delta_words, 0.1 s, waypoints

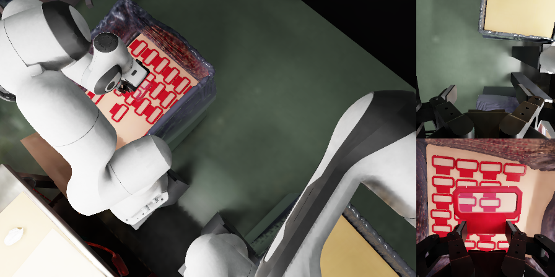R -288 1141 428, 0 100 0, -58 0 -81, 53. L 315 570 72, 4 100 2, -67 4 -74, 85. Camera 1079, 0 98 18, 100 0 0

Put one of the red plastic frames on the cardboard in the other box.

R right 24 up 13 near 6 tipnear 1 ccw 1 close 40 L right 2 up 6 tipaway 0
